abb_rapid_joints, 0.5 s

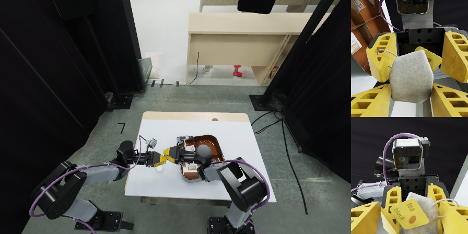R joints 30 103 33 75 -56 85, 266 1 198, 8 100 5, 18 4 -98, 63. L joints -30 92 32 50 59 -69, 242 9 183, 2 -100 -9, -20 -10 97, 41. Camera -46 -70 870, 63 4 -78, 4 -100 -2
T_ROB_R: MoveAbsJ [29.6,102.6,33.3,75.0,-55.8,84.5], vmax, fine, tool0;
T_ROB_R: g_MoveTo 62.9;
T_ROB_L: MoveAbsJ [-29.6,92.2,31.6,49.9,58.8,-69.2], vmax, fine, tool0;
T_ROB_L: g_MoveTo 41.3;

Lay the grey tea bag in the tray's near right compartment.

T_ROB_R: MoveAbsJ [29.4,103.2,33.8,71.8,-56.5,84.2], vmax, fine, tool0;
T_ROB_R: g_MoveTo 61.6;
T_ROB_L: MoveAbsJ [-29.7,92.3,31.6,48.9,59.4,-69.2], vmax, fine, tool0;
T_ROB_L: g_MoveTo 37.0;
